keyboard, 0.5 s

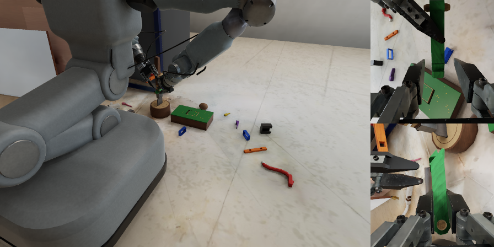R -136 500 1048, -44 68 59, 55 72 -42, 15. L -149 487 1088, 53 68 -51, -81 58 -7, 35. Camera 755, 0 56 83, 100 0 0

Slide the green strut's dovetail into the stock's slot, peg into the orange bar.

R> d8 r6 w45 k3 e9 j5 x15 L> a19 r44 w31 q8 l2 z14
